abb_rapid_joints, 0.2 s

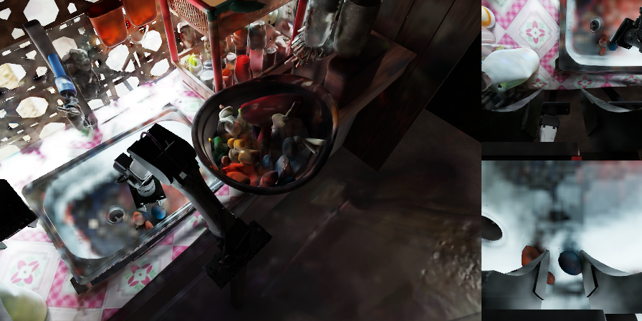R joints 11 128 63 -13 3 30, 359 -134 -100, 23 -1 -97, -33 -94 -7, 48. L joints -14 87 110 -87 -6 -12, 280 152 311, 45 0 -90, 0 -100 0, 59. Camera -199 -4 941, 38 -39 -84, -70 -71 2
T_ROB_R: MoveAbsJ [10.6,127.5,63.3,-12.8,2.7,29.8], vmax, fine, tool0;
T_ROB_R: g_MoveTo 48.5;
T_ROB_L: MoveAbsJ [-13.6,87.3,110.5,-87.1,-5.7,-12.1], vmax, fine, tool0;
T_ROB_L: g_MoveTo 58.9;

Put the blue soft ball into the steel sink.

T_ROB_R: MoveAbsJ [10.9,120.6,63.0,-19.2,3.3,30.0], vmax, fine, tool0;
T_ROB_R: g_MoveTo 49.4;
T_ROB_L: g_MoveTo 58.0;
